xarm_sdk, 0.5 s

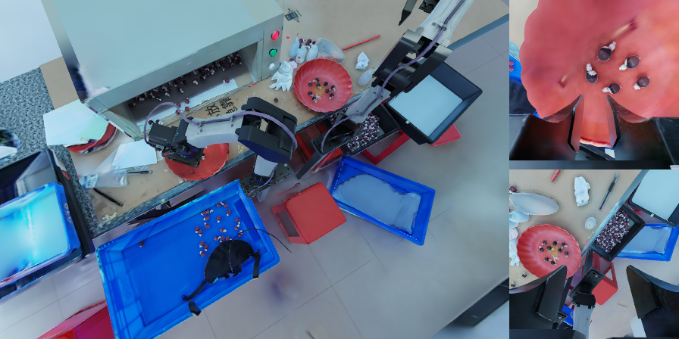R 127 -416 316, 28 -38 -88, -80 -60 0, 87. L 183 371 55, 22 23 -95, 73 -69 1, 31. Camera -130 302 798, 22 -13 -97, -50 -86 0
right.set_servo_cartesian([126.8, -416.1, 315.8, 179.9, -27.9, -53.2])
right.set_gripper_position(850)
left.set_servo_cartesian([183.0, 370.7, 54.7, 179.6, -18.5, 46.7])
left.set_gripper_position(301)

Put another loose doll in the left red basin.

right.set_servo_cartesian([126.8, -416.3, 315.9, 179.9, -28.0, -53.2])
left.set_servo_cartesian([201.9, 226.0, 102.3, 179.6, -24.9, 56.0])
left.set_gripper_position(364)
